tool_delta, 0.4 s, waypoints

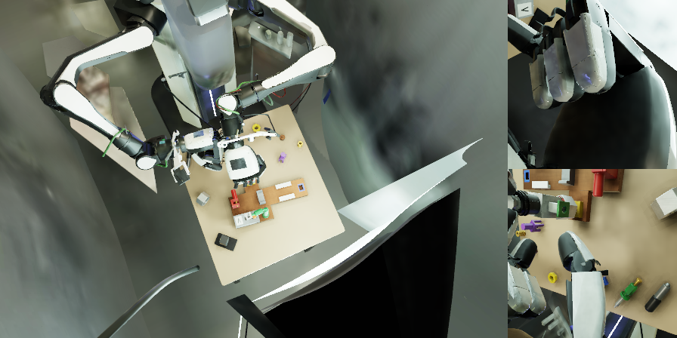R -88 1306 401, 51 86 8, -76 49 -42, 24, tips 43 99 65, 46 48 71, 22 75 5, 35 74 -9, 46 75 -28. L -16 1306 377, -27 96 -5, 17 -1 -99, 14, tips 39 -93 70, 39 -52 72, 22 -73 14, 36 -74 -2, 51 -73 -16. Camera 1452, 0 96 28, 100 0 0

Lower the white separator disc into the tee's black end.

R500500500500500500506t500499500 L501499500501500500516t500499500
